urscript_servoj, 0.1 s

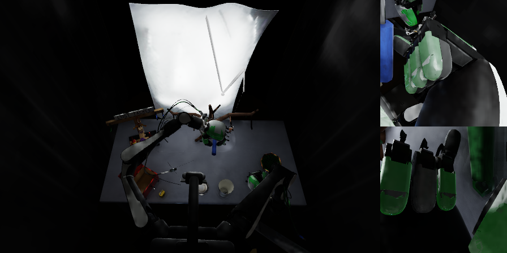R joints -105 -60 60 12 85 -139, 328 -413 35, 41 -40 -82, -58 -81 10, 56, tips 37 113 69, 42 31 76, 23 75 5, 37 73 -8, 46 76 -27. L joints -15 -92 86 125 -57 -56, 392 -101 308, -37 -7 -93, -4 -100 9, 20, tips 22 -94 80, 22 -48 82, 17 -74 18, 35 -74 8, 51 -73 -3. Camera -157 2 1291, 56 2 -83, 4 -100 0
servoj([-1.8272, -1.0432, 1.0443, 0.2077, 1.4780, -2.4237]) # right
rq_move(106) # right
set_thumb([0.037, 0.113, 0.069]) # right
set_index([0.042, 0.031, 0.076]) # right
set_middle([0.023, 0.075, 0.005]) # right
set_ring([0.037, 0.073, -0.008]) # right
set_little([0.046, 0.076, -0.027]) # right
servoj([-0.2561, -1.6047, 1.4964, 2.1860, -0.9924, -0.9791]) # left
rq_move(203) # left
set_thumb([0.022, -0.094, 0.080]) # left
set_index([0.022, -0.048, 0.082]) # left
set_middle([0.017, -0.074, 0.018]) # left
set_ring([0.035, -0.074, 0.008]) # left
set_little([0.051, -0.073, -0.003]) # left

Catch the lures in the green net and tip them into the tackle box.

servoj([-1.8200, -1.0626, 1.0736, 0.2059, 1.4692, -2.4092]) # right
rq_move(115) # right
set_thumb([0.037, 0.113, 0.070]) # right
rq_move(255) # left
set_index([0.022, -0.047, 0.082]) # left
